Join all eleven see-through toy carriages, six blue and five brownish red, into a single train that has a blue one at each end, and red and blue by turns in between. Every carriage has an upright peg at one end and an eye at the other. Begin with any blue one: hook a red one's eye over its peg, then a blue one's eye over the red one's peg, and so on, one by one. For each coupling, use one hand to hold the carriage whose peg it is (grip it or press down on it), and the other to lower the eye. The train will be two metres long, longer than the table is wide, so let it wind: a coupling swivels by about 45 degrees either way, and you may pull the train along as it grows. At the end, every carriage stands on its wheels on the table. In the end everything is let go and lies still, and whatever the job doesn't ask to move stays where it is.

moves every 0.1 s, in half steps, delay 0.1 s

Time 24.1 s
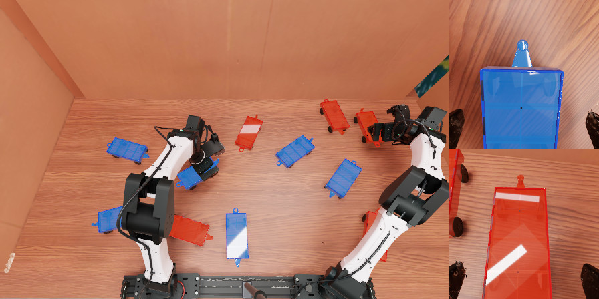C562 R655701380494573569600499510097 L481706341521597513557499418097

R502510500
R504510501
R502510500
R502510500
R502510500
R502510500
R502510500
R502510500
R502510500
R502510500
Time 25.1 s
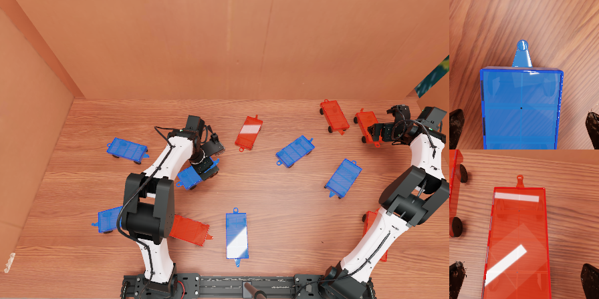C562 R656702380494573569600499509097 L481706341521597513557499418097

R502506500
hold
hold
hold
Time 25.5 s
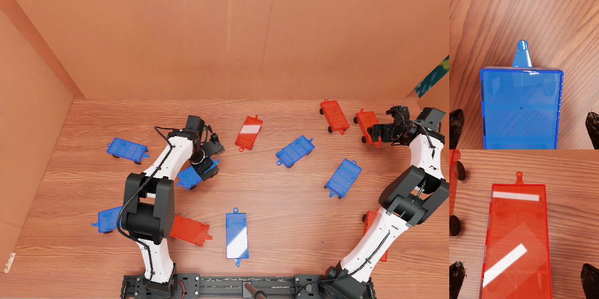C562 R656703380495573568600499509097 L481706341521597513557499418097

hold
R498520502 L502512502
R497536504500500502500 L501524504
R490554498 L501532504
R487556491493500507500 L498534498
R486554489493500507500 L498542489493500503500
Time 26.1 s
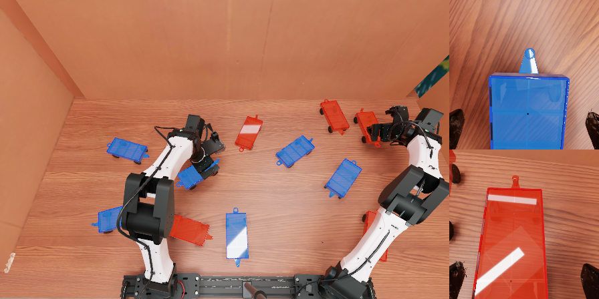C562 R656706381495572570600498509097 L482706343521596517557502418097

R490544490495500503500 L497546485491502502500
R490538490 L497548483491502502500
R490538490495500505500 L497550483491502502500
R490534490495500505500 L497548483491500502500
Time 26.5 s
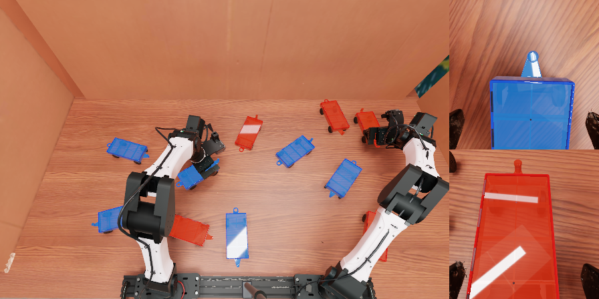C562 R656710381495572570600498509097 L482708344521596518557503418097

R491534492 L495546483491500502500
R490538490495498503500 L496546481491500502500
R488538490495498503500 L495544483491500502500
R488532490495498505500 L496542481489500504500
